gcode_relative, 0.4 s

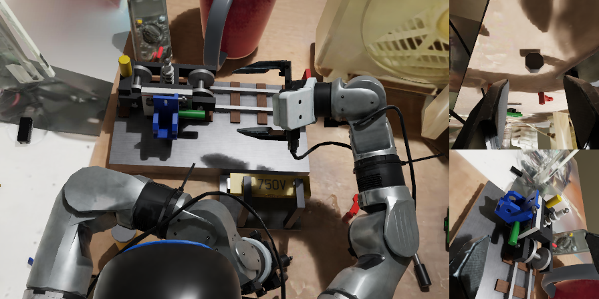R 358 -93 176, 20 91 -36, 74 10 67, 81. L 151 -145 50, 20 -50 -84, 94 35 1, 42. Camera -3 -2 716, 46 -10 -88, -5 -99 9

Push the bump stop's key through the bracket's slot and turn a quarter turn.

T1 G91 G1 X0.1 Y0.6 Z0.2 A0.0 B0.0 C0.0 S82.1
T2 G91 G1 X4.9 Y-10.7 Z-21.7 A0.0 B0.2 C-0.1 S42.2
